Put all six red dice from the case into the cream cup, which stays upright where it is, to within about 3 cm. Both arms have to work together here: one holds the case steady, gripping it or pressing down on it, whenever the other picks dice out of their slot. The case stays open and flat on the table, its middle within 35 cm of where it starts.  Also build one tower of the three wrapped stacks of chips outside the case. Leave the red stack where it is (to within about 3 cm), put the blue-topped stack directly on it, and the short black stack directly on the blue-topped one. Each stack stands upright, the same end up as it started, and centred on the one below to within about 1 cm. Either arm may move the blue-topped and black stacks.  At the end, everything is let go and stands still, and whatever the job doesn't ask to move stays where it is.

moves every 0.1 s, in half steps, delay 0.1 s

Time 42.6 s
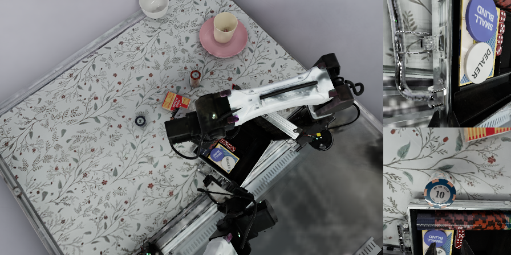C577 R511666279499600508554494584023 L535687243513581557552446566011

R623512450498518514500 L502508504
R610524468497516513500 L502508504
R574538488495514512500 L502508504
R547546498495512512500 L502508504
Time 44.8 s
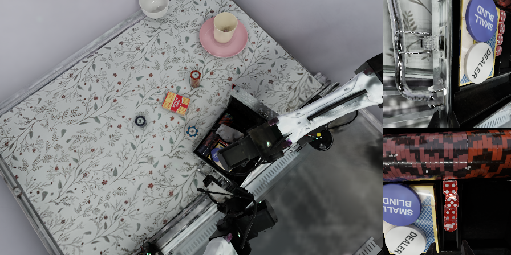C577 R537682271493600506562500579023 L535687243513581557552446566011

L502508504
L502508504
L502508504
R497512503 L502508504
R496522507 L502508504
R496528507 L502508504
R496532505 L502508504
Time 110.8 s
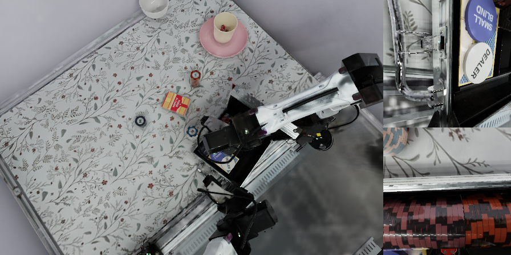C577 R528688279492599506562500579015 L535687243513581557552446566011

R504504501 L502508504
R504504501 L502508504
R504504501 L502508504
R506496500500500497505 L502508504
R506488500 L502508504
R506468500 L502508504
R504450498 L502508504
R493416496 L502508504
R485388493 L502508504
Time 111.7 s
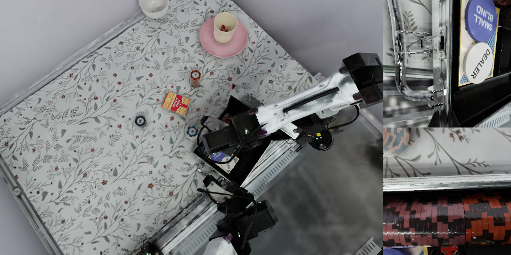C577 R528686279493600507562499579014 L535687243513581557552446566011

R458370485502498504500 L502508504
R440368480505496504500 L502508504
R424382484506494502500 L502508504
R419402493510492498500 L502508504
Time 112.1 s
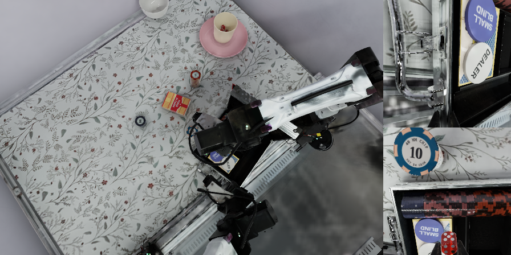C577 R516668276489599506562502579014 L535687243513581557552446566011

R432418521510492498500 L502508504
R444420547508492499500 L502508504
R457418592506492502500 L502508504
R459410623506490505500 L502508504
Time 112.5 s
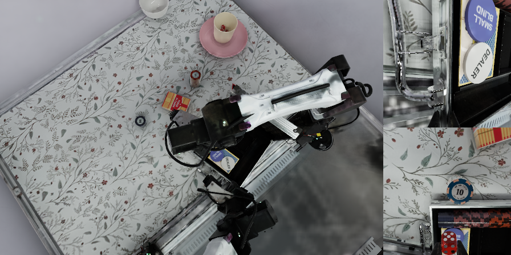C577 R504660278487599508560501580014 L535687243513581557552446566011

R470420648503488505500 L502508504
R480432660500486503500 L502508504
R509450661498484499500 L502508504
R528458657494482498500 L502508504
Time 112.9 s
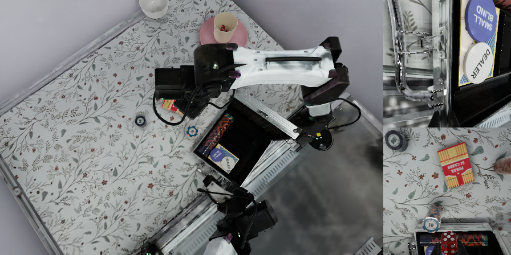C577 R497651303485598510561501579014 L535687243513581557552446566011

R550466647493482499500 L502508504
R560464642492482503500 L502508504
R568464638492482506500 L502508504
R569454637492482512500 L502508504
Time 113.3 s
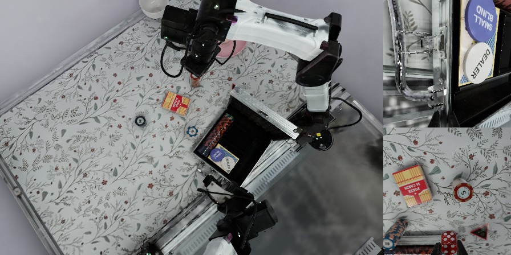C577 R504652332491599507561500579014 L535687243513581557552446566011

R569450637496482517500 L502508504
R572454634497484519500 L502508504
R572460631498484517500 L502508504
R570464630500482518500 L502508504
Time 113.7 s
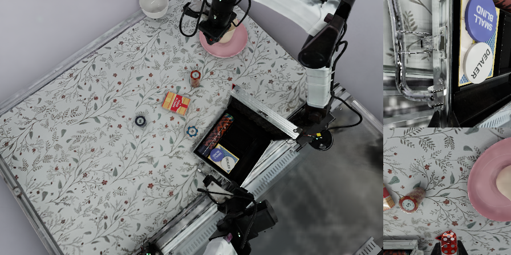C577 R519652361490599503561503579014 L535687243513581557552446566011

R563472629501482520500 L502508504
R558484629501482520500 L502508504
R540508601500484518500 L502508504
R524522571500484516500 L502508504
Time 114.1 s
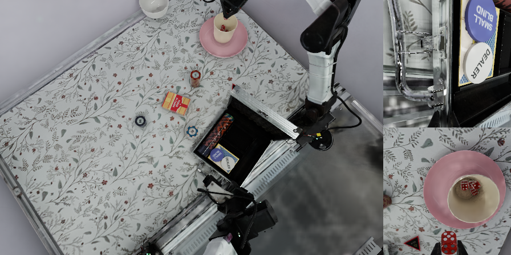C577 R531652382485599504560506580014 L535687243513581557552446566011

R497530534500484516500 L502508504
R476538516501484514500 L502508504
R464540505501488514500 L502508504
R462532504504490514500 L502508504
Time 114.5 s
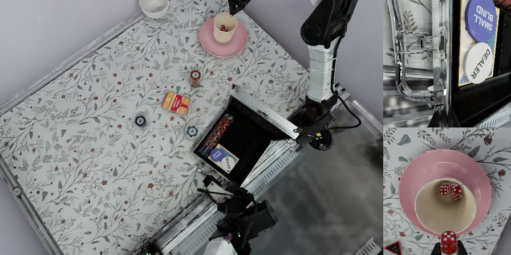C577 R536661389485599500557509581014 L535687243513581557552446566011

R465512504504494514500 L502508504
R469494502505494515500 L502508504
R470482501505494515500 L502508504
R473480495502494513500 L502508504
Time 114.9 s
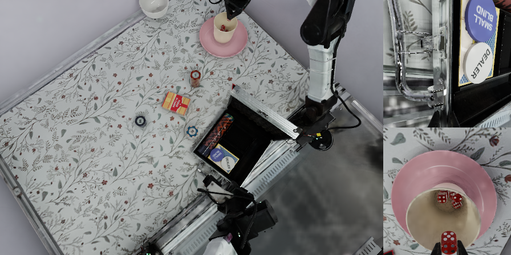C577 R535666390484599501557509582014 L535687243513581557552446566011

R476478495504496511500 L502508504
R477476493504496511500 L502508504
R478476494504496511500 L502508504
R481478494503496508500 L502508504
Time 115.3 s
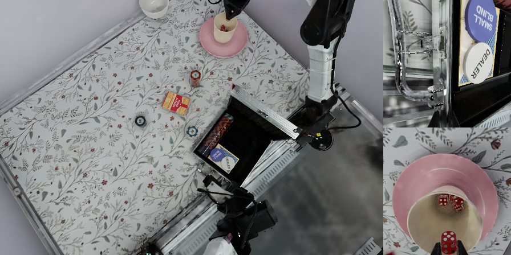C577 R534666390482598501556510582014 L535687243513581557552446566011

R488478495503498505500 L502508504
R493480499 L502508504
R497480503 L502508504
R502480504 L502508504
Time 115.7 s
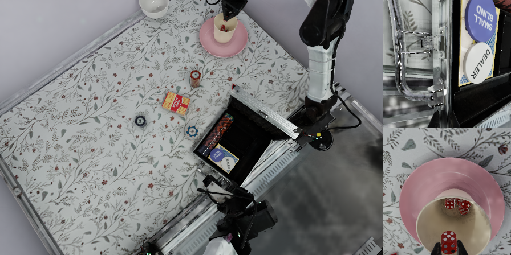C577 R532665389480598500554511583014 L535687243513581557552446566011

R502482504 L502508504
R503486503 L502508504
R503492503 L502508504
L502508504
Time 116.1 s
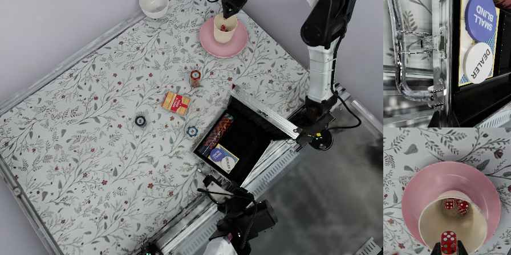C577 R531663390478598502554510583014 L535687243513581557552446566011

R505504497 L502508504
R505506497 L502508504
R505506497 L502508504
R505506497 L502508504
R505504497 L502508504
R504504498 L502508504
R504504498 L502508504
R503504500 L502508504
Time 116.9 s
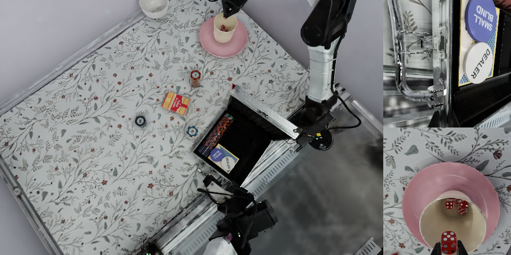C577 R531663390478598502554510583014 L535687243513581557552446566011

R503504500 L502508504
R503504500 L502508504
R499520502 L502508501503500500514
R497536503 L500508500
R492550503 L500504500503500500516
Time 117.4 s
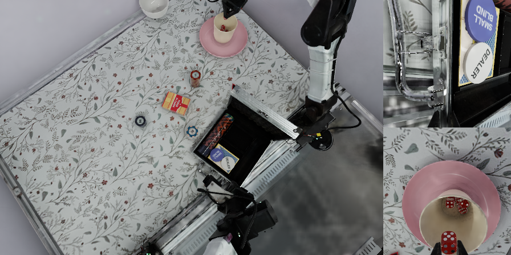C577 R532664389479598501554511583014 L535688243513581557552446566017

R485552511 L497494500503500500505
R477554514506500505500 L497484500
R473560516506500505500 L498478499
R473556513506500505500 L498462493
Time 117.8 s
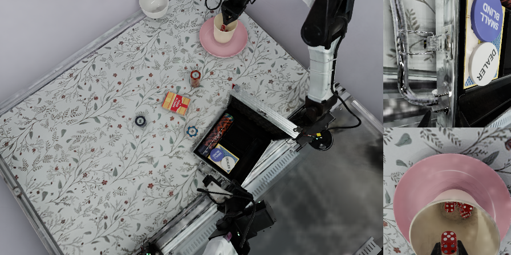C577 R532671389481598499554511583014 L535689243513581557552446566027

R473548513506500505500 L496444489
R477536512505500504500 L490416484
R482526511 L489390480503502500500
R485522508502502501514 L476382485506504502500
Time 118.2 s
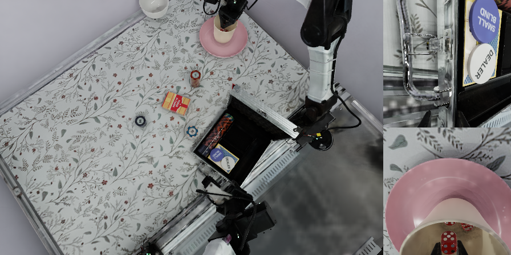C577 R530676389479598501554511584014 L533686241512582556553447566028

R488522505500502500509 L464388493508506507500
R490504505500502500506 L428414509511514518509
R492486506 L401430526515522529509
R493454505 L365448550521530540514
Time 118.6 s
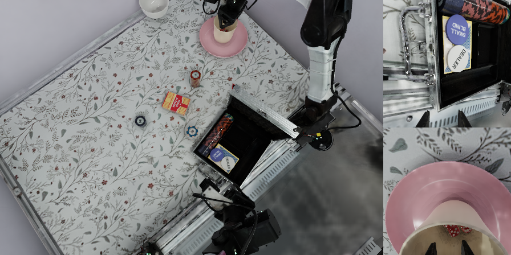C577 R530675390479598502554510583023 L530672240514580558555445562033

R495426506 L340464560525536548509
R498410493 L339476567526542552514
R502410476494500495500 L351476575529546549509
R499436449489498491506 L369472585530552547514
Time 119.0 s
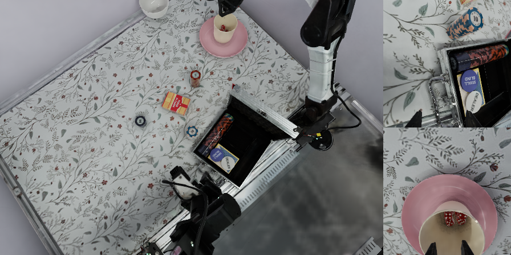C577 R528660392474596507554508584023 L503670249503577563572455552050

R491458431489498488506 L379472591532554546509
R471482399491498487511 L390466603535558546508
R454482379495498488508 L395464610536560547500
R440474358502500494513 L401460618539562547500
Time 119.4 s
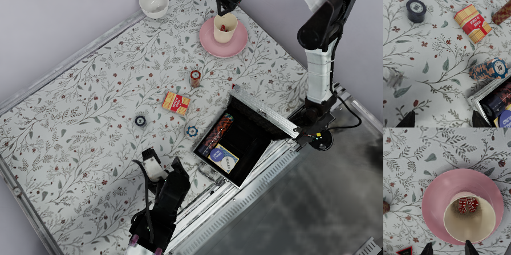C577 R524653382478597504552509585033 L479671261497572569588469536063

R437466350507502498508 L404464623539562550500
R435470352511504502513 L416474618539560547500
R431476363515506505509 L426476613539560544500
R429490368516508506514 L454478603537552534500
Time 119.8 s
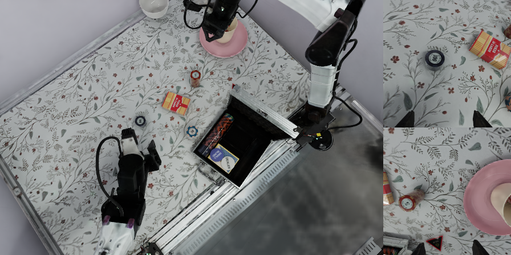C577 R513648353480598504546505589051 L456675277497565576598489513063

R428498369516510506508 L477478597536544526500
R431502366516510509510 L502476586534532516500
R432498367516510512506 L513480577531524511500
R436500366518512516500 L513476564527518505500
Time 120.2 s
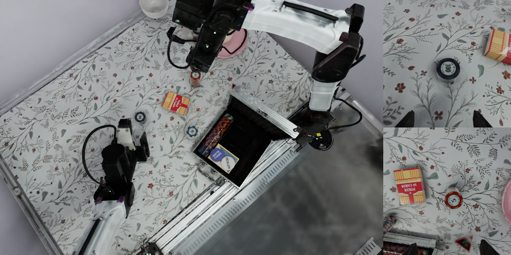C577 R503649331480598509544501590062 L451681285502561579600498500063

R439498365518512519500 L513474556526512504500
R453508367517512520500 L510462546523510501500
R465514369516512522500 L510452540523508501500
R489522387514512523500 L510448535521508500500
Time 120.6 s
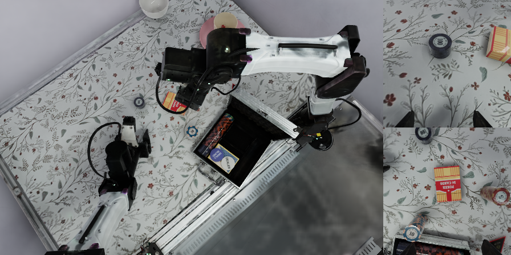C577 R496650306474596515541497591064 L452685289503559581600500496063

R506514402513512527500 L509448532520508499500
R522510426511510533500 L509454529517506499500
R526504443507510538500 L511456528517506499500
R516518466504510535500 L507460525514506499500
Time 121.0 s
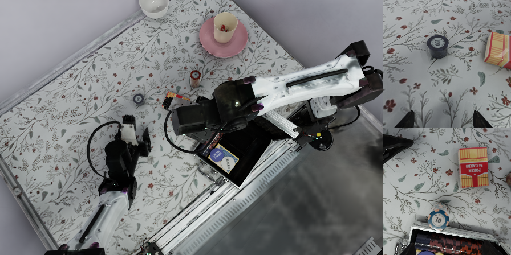C577 R502656288470593519541494591064 L452683291504556582600500495063

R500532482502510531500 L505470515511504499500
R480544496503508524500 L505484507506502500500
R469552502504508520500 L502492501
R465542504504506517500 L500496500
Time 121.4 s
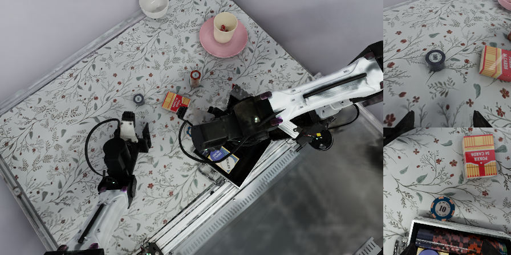C577 R507664284462590521543497590064 L453680293506552585600500493063

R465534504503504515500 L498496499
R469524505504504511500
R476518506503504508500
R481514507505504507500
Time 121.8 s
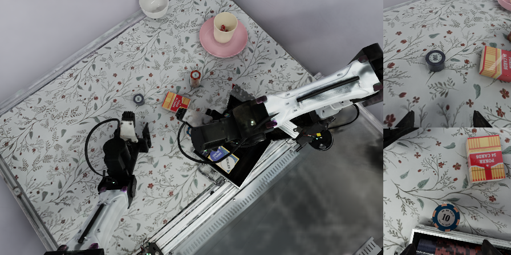C577 R504666284457588520543501590064 L453680293506552585600500493063

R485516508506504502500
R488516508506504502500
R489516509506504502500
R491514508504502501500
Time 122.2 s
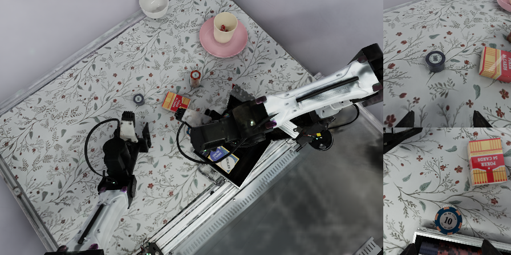C577 R503666284456587521544501590064 L453679294506551586600500493063

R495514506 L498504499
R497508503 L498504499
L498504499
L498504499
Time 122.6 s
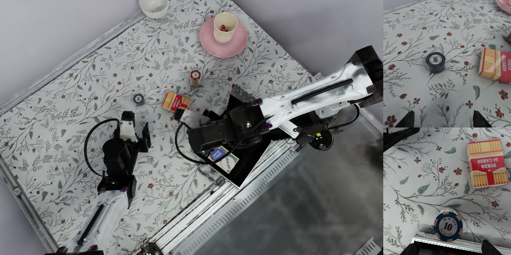C577 R502668284456587522544500590064 L453679294506551586600500493063

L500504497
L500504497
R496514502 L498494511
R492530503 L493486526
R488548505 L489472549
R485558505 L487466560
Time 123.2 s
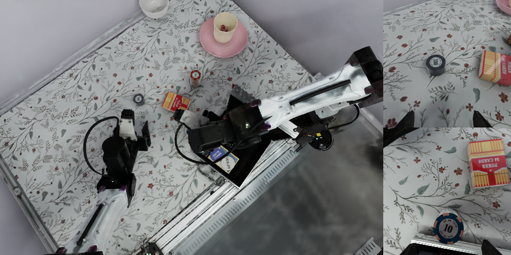C577 R502672284457587522544499590064 L453675297506550587600500493063

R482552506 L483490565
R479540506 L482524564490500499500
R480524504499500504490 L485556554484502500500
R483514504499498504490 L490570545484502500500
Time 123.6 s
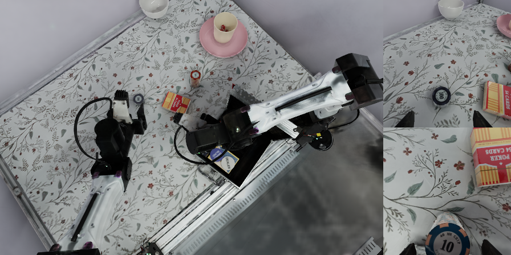C577 R501679285458588523545498589063 L451668308505546589600500495063

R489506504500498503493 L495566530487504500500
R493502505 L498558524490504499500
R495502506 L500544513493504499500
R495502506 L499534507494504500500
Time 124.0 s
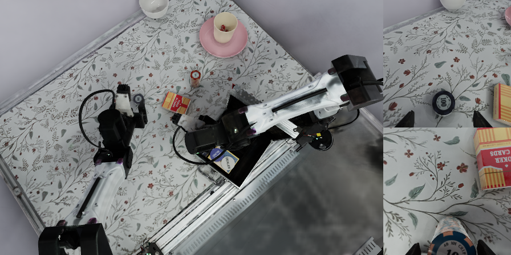C577 R500680285456587522545499589055 L450674313505550586600500494063

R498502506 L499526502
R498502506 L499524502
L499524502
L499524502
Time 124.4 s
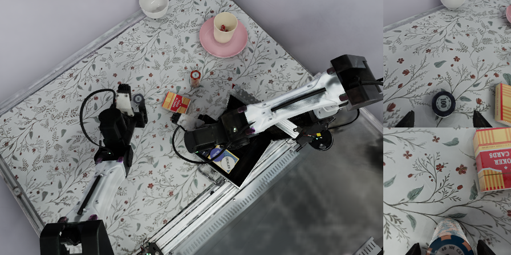C577 R499681286456587523544499590055 L450675313505550586600500494063

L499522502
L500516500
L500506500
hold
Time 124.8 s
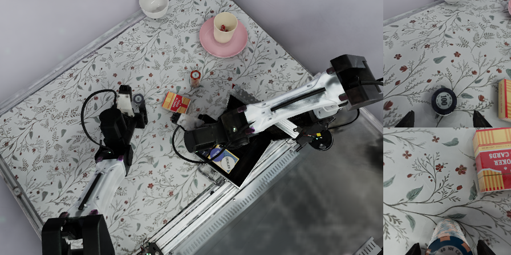C577 R499681286456587523544498590055 L450678313506552585600500493063

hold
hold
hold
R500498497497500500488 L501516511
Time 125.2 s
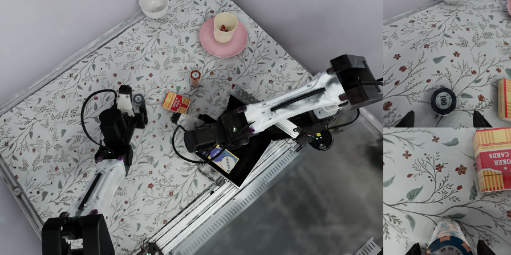C577 R499681286456587523544498590055 L450678313506552585600500493063

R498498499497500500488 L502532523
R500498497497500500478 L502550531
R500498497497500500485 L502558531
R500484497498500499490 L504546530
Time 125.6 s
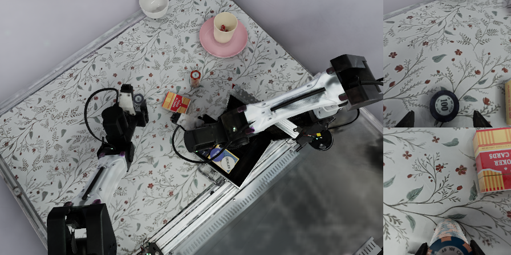C577 R499681286456587523544499590039 L449686316506554584600499493063

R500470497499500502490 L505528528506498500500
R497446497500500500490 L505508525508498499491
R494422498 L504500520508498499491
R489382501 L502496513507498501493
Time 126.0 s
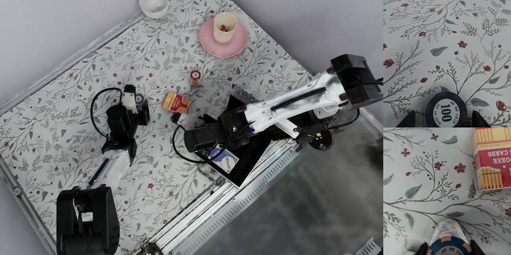C577 R500680286459588523544497590039 L449691319506554584600499493058

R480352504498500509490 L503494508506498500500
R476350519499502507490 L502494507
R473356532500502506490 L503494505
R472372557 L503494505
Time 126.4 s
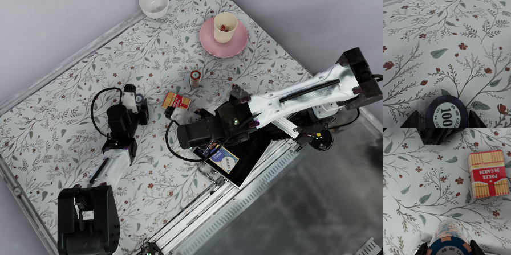C577 R495662287457588522545499589039 L449691320506553584600499493054

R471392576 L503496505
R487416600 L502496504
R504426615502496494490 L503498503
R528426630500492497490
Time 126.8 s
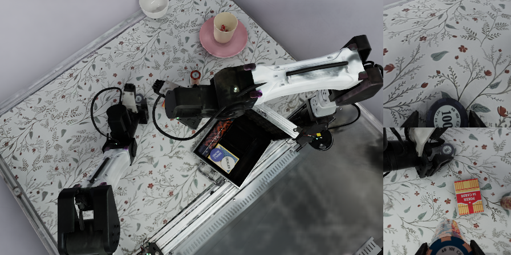C577 R490650299457587524548499588039 L449690320506552585600500493054

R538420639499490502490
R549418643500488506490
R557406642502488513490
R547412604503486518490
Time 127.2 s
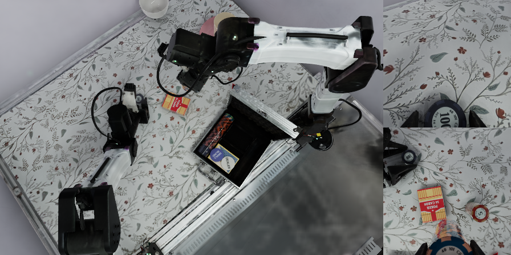C577 R496648325465591523550497587039 L450690321506552585600499493054

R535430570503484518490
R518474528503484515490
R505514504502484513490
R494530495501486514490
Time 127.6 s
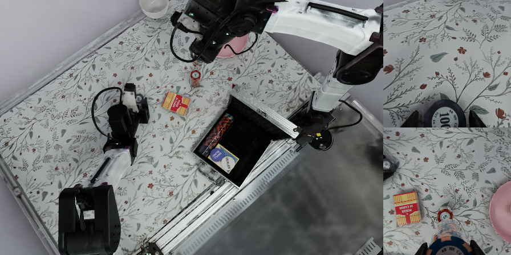C577 R503645339464590523549498587039 L450690321506552585600499493054

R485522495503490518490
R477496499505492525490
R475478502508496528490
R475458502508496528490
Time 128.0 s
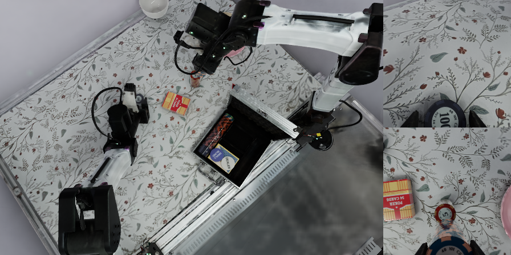C577 R506659338467593519545498589039 L450690321506552585600499493054

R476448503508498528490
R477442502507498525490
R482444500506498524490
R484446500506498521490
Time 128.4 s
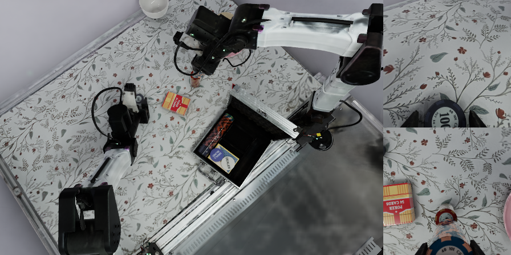C577 R504659338465591520545498589039 L450690321506552585600499493054

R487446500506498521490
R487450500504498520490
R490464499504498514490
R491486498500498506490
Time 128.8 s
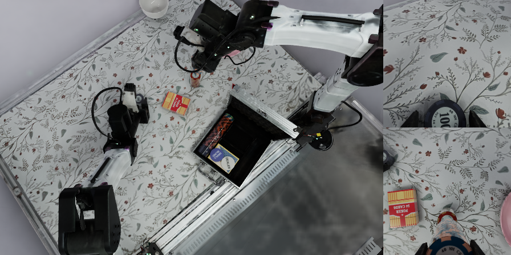C577 R503652338458588522545500589039 L450690321506552585600499493054

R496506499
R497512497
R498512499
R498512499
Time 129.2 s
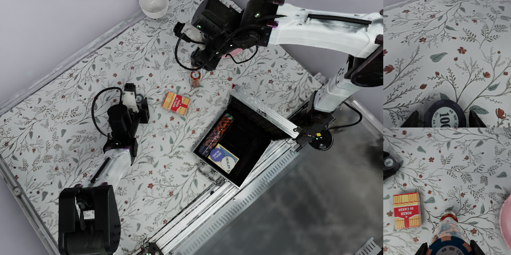C577 R503651338455587522545500590039 L450690321506552585600499493054

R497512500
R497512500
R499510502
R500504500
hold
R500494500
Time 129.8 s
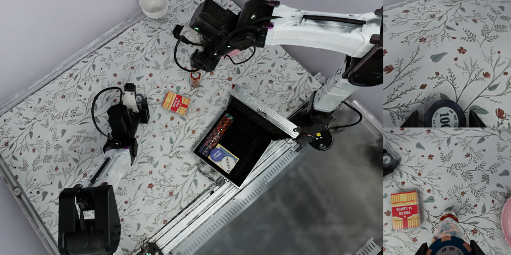C577 R502653338457588521545500590039 L450690321506552585600499493054

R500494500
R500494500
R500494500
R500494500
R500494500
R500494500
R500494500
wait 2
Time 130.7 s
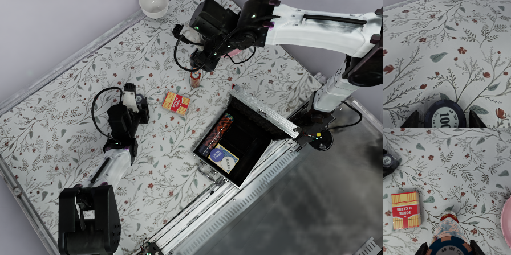C577 R502652338457588521545500590039 L450690321506552585600499493054

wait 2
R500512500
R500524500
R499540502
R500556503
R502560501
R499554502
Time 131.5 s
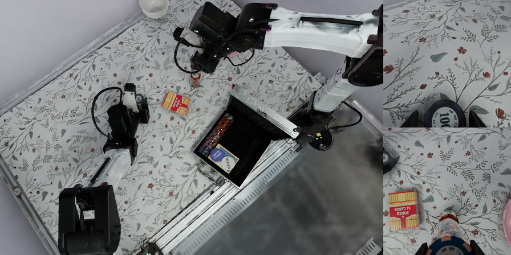C577 R503656338457588521545500590039 L450690321506552585600499493054

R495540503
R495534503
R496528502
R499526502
